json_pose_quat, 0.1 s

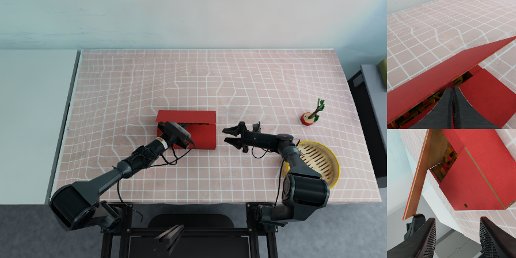R 308 -155 130, 29 85 -45, -54 -24 -81, 40. L 332 18 164, 67 -58 -47, -65 -76 1, 0. Camera 6 -21 1016, 35 0 -94, 0 -100 0
{"right": {"position": [0.308, -0.155, 0.130], "rotation": [0.526, -0.786, 0.325, 0.031], "gripper": 0.040}, "left": {"position": [0.332, 0.018, 0.164], "rotation": [0.181, 0.805, -0.295, 0.481], "gripper": 0.000}}

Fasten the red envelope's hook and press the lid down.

{"right": {"rotation": [0.525, -0.786, 0.325, 0.031]}, "left": {"position": [0.332, 0.017, 0.162]}}
